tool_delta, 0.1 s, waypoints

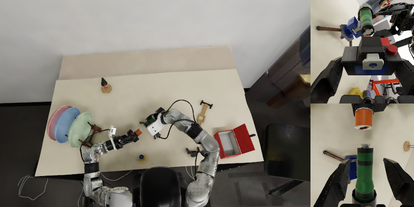R -11 891 312, -60 79 12, -56 -53 64, 51. L -101 916 250, 90 17 39, 33 -87 -37, 72. Camera 1023, 1 90 43, 100 -1 0

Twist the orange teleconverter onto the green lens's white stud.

R496499520501498500501 L500499500501500500459
